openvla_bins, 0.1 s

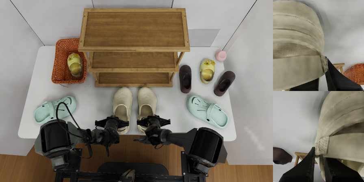R 92 139 978, 12 -21 97, -99 4 13, 11. L -123 143 976, -5 -25 97, -100 -3 -6, 10. Camera 1021, -1 -37 -93

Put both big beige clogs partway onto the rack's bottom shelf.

128 126 122 129 128 128 0 128 125 122 128 128 128 0
